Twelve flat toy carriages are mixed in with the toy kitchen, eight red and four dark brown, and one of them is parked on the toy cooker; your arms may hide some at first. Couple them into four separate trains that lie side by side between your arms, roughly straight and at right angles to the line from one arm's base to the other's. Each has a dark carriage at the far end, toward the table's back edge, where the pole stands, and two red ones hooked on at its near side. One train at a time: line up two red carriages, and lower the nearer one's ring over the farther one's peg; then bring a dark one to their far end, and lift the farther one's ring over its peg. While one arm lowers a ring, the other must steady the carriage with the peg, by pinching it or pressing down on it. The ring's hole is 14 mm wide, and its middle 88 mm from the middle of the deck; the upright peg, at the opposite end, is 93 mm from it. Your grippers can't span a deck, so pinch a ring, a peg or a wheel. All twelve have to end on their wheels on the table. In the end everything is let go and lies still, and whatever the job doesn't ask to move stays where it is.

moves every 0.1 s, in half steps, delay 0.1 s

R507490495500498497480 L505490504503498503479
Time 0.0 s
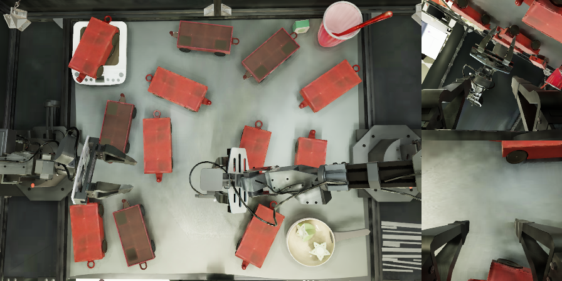C585 R494698238441580497500496400054 L449669244597519487502548587055

R510480490502494494480 L506482508506498505479
R538460469508478484489 L527478530521494515488
R558440449513462475500 L546482551535490526500
R583442428521434465500 L556506586551490545500
R603460419526414456500 L561526602558492558500
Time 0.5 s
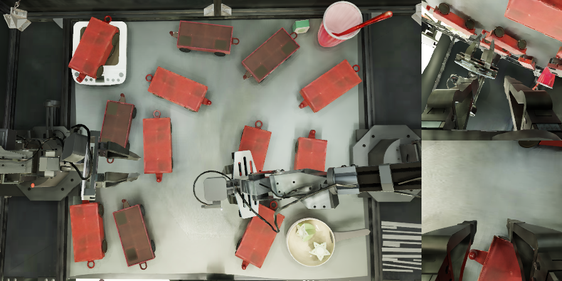C585 R503696235455589495517503402035 L454669250593535496491535593034

R615468429527402455500 L549532616557498566500
R572472453516436474500 L530518580537504546500
R572470463515434476500 L525522580529506550500
R571480471514430473500 L518528598527514559500
R577488470513426472500 L509534621529522571500
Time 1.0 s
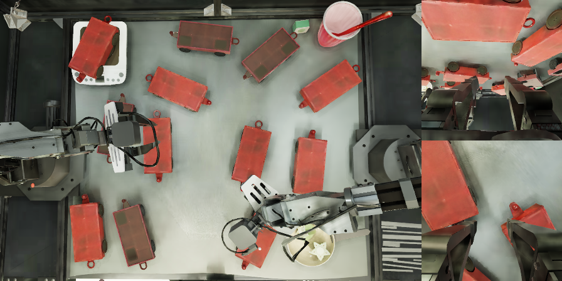C585 R525693226487599495572506431035 L461679270568572513488493599034

R549510475507452482500 L490536629519528575500
R527526483502474491500 L479532626510532576500
R515528491501490496500 L464528618498536568500
R509524492501494496500 L454524612491538565500
R506512492 L456514591485532550500
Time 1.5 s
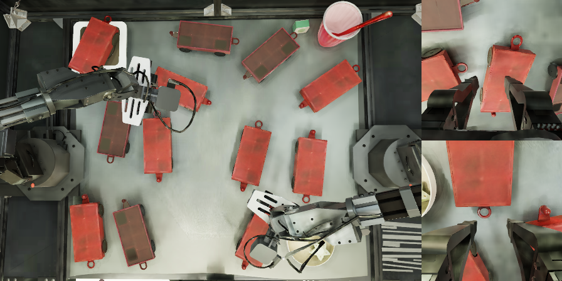C585 R533696223498600498589501454035 L455692299514599508526488596034

R506508492 L461506569484526536500
R506504492 L481508542490516518500
R506502492 L495516522495508506500
R505502491 L505512509
R505502491 L509502508
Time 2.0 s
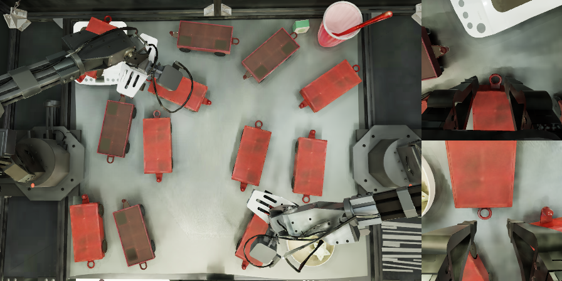C585 R533696223498600498589501454035 L448698308496600498537503593034

R505502494 L509492505
L507488504
L506486502
L506484502
L506484502
L506484502
L506484502
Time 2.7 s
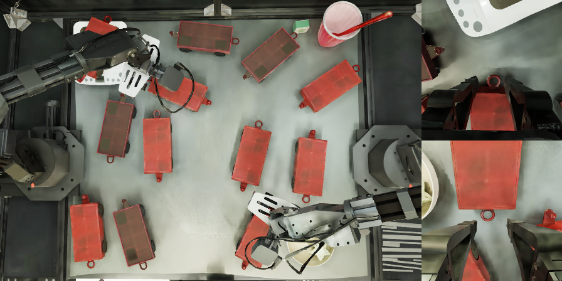C585 R533697222499600498589500455035 L449699308497600498538503592034

L506486502
L505488504
L505490504
L503494503
hold
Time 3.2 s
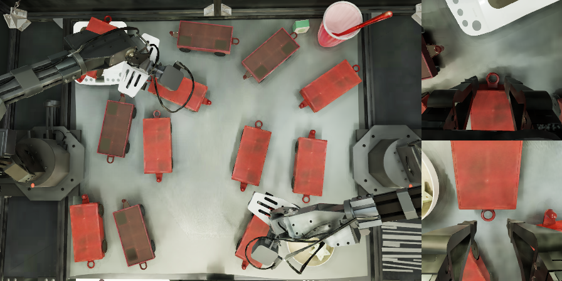C585 R534697222499600498589500455035 L449698308498600499538502592034

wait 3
R500502500 L499508502
R501502496 L500516503
R504510495 L500526503
R505516494 L499538502
R503526497 L494538498
